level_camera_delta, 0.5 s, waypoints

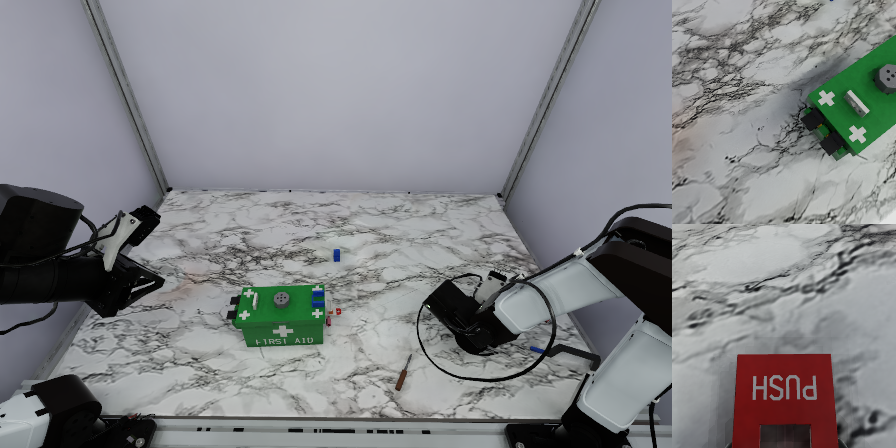R 339 628 439, 48 56 67, 81 0 -58, 37. L -285 407 339, 39 71 59, 84 0 -55, 18. Camera 643, 1 65 76, 100 -1 0

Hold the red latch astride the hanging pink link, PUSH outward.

R490470500499500504463 L530492527510509496542
